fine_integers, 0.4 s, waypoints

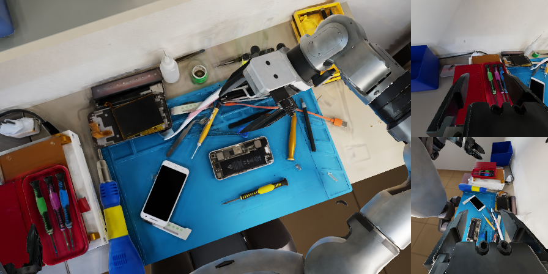R 256 -94 253, -15 81 -57, 99 17 -3, 59. L 195 295 178, 89 -11 -45, -12 -99 0, 59. Camera 131 -5 867, 16 -6 -99, -32 -95 0
25605,-9442,25347,-14843,-17288,-7485,5941,19474,29537,17788,26174,-1614,16182,5942

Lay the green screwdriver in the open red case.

done
